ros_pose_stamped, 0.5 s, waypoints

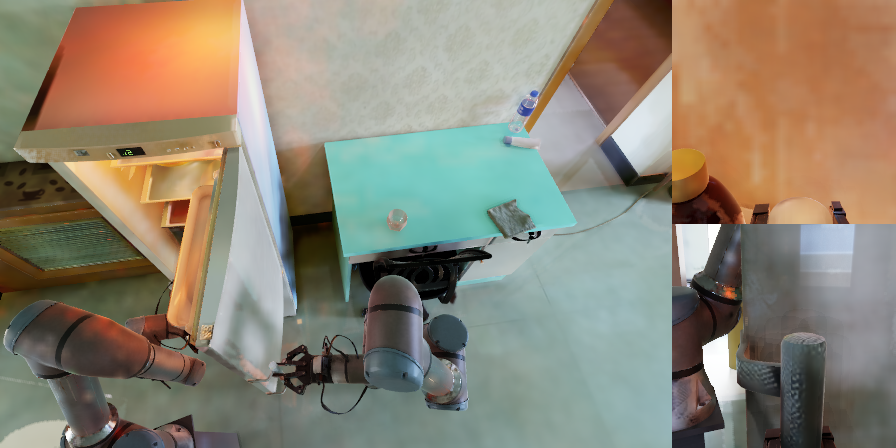R 82 59 189, 36 89 -27, 93 -37 0, 24. L 304 148 117, -3 -88 -47, -100 3 0, 37. Camera -138 -43 1331, 47 -17 -86, -35 -94 0
right_pose: {position: {x: 0.0820, y: 0.0592, z: 0.1890}, orientation: {x: -0.660, y: -0.447, z: -0.500, w: 0.338}}
right_gripper: {position: 0.0239}
left_pose: {position: {x: 0.3041, y: 0.1478, z: 0.1175}, orientation: {x: 0.596, y: -0.616, z: 0.358, w: 0.371}}
left_gripper: {position: 0.0374}

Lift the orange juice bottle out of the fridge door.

right_pose: {position: {x: 0.0817, y: 0.0599, z: 0.1919}, orientation: {x: -0.656, y: -0.446, z: -0.505, w: 0.342}}
right_gripper: {position: 0.0850}
left_pose: {position: {x: 0.3040, y: 0.1478, z: 0.1480}, orientation: {x: 0.596, y: -0.616, z: 0.358, w: 0.371}}
left_gripper: {position: 0.0002}
